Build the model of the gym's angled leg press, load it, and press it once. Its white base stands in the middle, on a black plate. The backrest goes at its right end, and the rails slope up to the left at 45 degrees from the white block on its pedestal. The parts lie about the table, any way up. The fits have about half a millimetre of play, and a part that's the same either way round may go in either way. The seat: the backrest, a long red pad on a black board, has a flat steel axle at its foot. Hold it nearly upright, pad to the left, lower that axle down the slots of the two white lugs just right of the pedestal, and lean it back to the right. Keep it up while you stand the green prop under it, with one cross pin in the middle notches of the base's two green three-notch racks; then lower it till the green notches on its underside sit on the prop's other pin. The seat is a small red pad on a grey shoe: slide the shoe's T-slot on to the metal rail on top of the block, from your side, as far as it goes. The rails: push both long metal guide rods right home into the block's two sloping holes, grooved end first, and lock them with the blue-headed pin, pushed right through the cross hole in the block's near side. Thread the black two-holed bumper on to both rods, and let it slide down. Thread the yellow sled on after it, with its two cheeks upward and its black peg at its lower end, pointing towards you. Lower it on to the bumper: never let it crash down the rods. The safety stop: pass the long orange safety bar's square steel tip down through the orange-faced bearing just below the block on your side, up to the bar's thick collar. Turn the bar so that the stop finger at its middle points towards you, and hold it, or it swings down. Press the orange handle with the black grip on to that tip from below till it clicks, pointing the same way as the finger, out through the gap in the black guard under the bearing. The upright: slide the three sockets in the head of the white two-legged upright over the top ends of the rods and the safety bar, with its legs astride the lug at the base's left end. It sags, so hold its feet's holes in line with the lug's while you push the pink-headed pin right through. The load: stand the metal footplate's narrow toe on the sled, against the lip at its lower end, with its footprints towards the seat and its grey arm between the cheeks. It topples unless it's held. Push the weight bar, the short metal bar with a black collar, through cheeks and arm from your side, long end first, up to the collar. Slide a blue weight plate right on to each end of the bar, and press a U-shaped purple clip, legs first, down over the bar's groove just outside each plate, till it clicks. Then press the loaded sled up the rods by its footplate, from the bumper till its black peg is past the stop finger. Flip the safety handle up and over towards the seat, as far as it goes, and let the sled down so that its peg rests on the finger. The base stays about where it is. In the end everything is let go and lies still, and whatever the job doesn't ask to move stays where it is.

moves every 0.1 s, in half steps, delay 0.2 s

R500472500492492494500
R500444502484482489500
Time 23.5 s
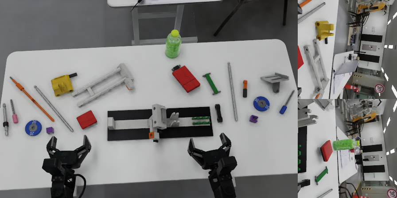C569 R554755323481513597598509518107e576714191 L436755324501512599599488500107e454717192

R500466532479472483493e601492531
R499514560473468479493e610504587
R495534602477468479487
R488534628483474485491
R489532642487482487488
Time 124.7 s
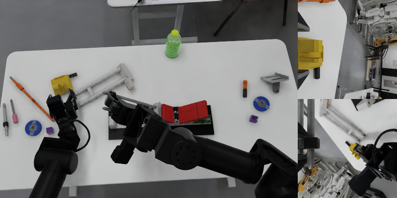C569 R475718338447555565427432498025e585696269 L420765364468534588594500534065e426709238

R496492500
R498494500
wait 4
R508492492 L493508520
R517484483 L488516541
R530474467 L490512546
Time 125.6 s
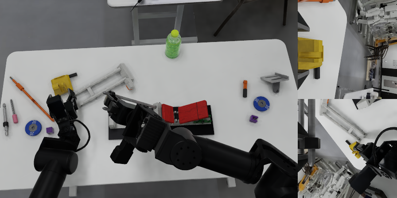C569 R475717338447554565427431498025e584696269 L420765364468534588594500534065e426709238

R536470458 L494504538
R526478469 L497502522
R511494488 L497502516
R504502498 L497504518
R504504500 L499502514502502498460
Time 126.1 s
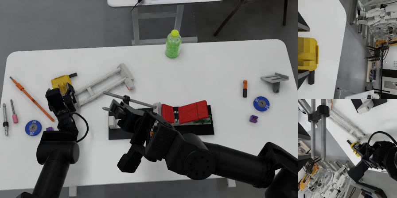C569 R480710331446554565428431497025e591696267 L417769372467534588594501535065e433707249

R504504500 L502498508502502498460
R502504500 L500498502500502498460
R502504500 L500500500500500500460
R502504500 L500500500500500500460
R502504500 L500500500500500500460
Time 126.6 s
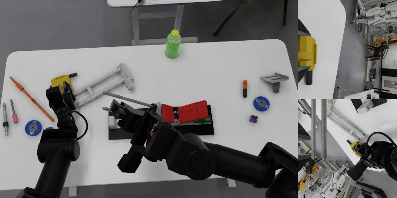C569 R481710331446554565428431497025e591696267 L416769374467534588594500535044e435706252

L502490498
L502480496
L496470494
L496470494
L496472496
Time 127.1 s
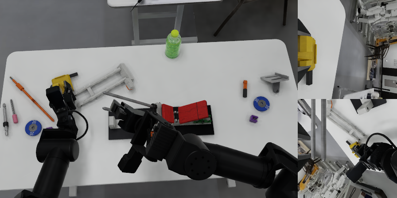C569 R481710331446554565428431498025e591696267 L417768374468535588594500534044e434706250

L496478496
L494480496
L496482496
L496482498
L496482498
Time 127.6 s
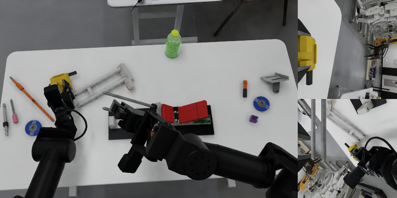C569 R481711331446554565427431498025e591696267 L417762373468535588594500534044e428707246

L494486498
L494492498
L494496500
L494496500
L494496500
